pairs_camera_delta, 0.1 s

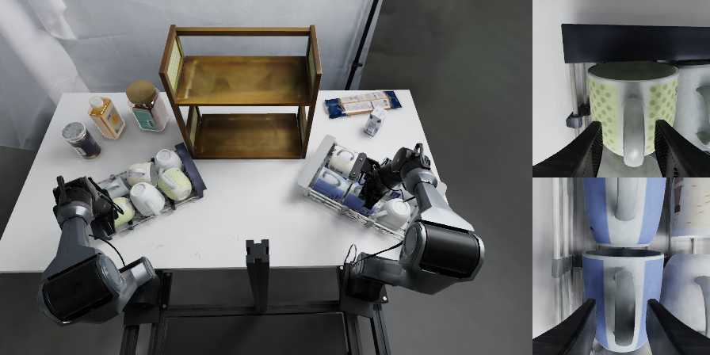R 287 38 882, -15 31 94, 49 -80 34, 36. L -443 94 853, -17 27 95, -48 -87 16, 37. Camera 900, 0 -49 -87

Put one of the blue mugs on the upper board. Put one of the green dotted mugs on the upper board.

R: position x=-2 y=+0 z=+8 rotation rx=+0.2 ry=-0.5 rz=+0.1 grip=-5 | L: position x=-2 y=-1 z=+6 rotation rx=+1.5 ry=-0.4 rz=+0.2 grip=-5
